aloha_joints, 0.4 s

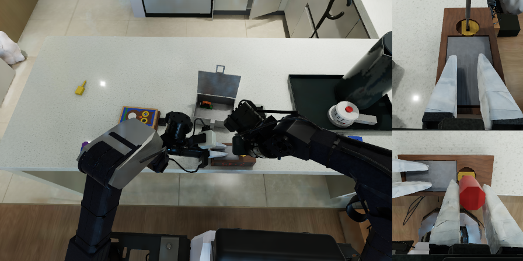R joints 47 118 -94 49 -17 43, 310 -60 119, 35 3 -94, 5 -100 -1, 19. L joints -29 128 -45 -53 -52 32, 310 4 56, 4 -95 -32, -100 -3 -3, 17. Camera 72 74 691, 43 2 -90, 4 -100 0
[-0.514, 2.232, -0.777, -0.923, -0.904, 0.558, 0.17, 0.821, 2.062, -1.639, 0.851, -0.292, 0.748, 0.20]

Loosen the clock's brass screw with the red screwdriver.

[-0.515, 2.229, -0.776, -0.905, -0.898, 0.556, 0.17, 0.820, 2.063, -1.583, 0.798, -0.292, 0.748, 0.00]
